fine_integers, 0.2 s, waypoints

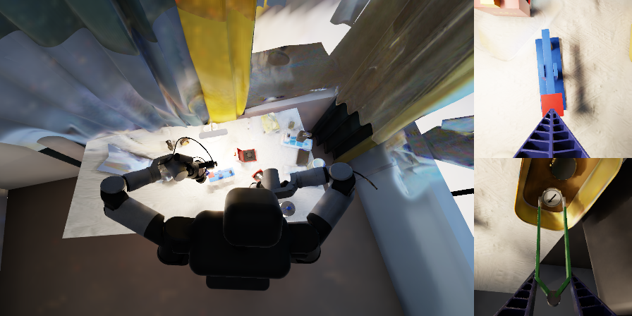R 132 5 167, -25 44 -86, -86 -51 -1, 38. L 320 171 115, 13 -48 -87, -97 -25 0, 0. Camera 42 21 1297, 30 0 -95, 3 -100 1
13235,533,16713,-24329,13768,6562,3825,32036,17143,11478,21863,-16884,5866,34

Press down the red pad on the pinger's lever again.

13316,569,15999,-24324,13795,6567,0,32019,17161,11451,21866,-16884,5860,48
